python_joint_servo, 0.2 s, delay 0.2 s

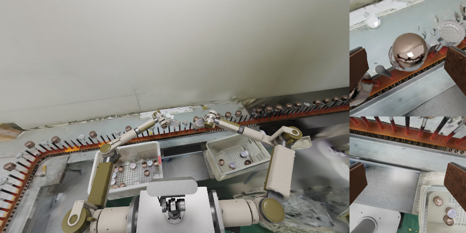R joints 8 57 -94 -99 -77 -135, 604 -221 455, 37 12 -92, 29 -96 -1, 84. L joints 0 90 -55 118 -56 137, 714 -18 411, 63 -23 -74, -35 -94 0, 84. Camera -104 -18 1379, 67 -1 -74, -5 -100 -3
right.servo_j([0.140, 0.989, -1.649, -1.721, -1.347, -2.348])
right.gripper.move(0.084)
left.servo_j([0.003, 1.562, -0.967, 2.053, -0.984, 2.388])
left.gripper.move(0.084)

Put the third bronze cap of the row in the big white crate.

left.servo_j([0.034, 1.606, -0.876, 2.048, -0.947, 2.434])
